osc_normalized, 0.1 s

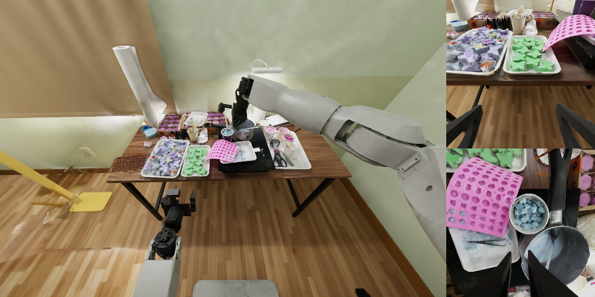R 768 0 222, 13 20 -97, 99 -3 13, 20. L 455 248 74, 95 2 -32, 1 -100 0, 89. Camera 158 62 670, 69 0 -72, 0 -100 -1

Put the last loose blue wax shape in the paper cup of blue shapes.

done
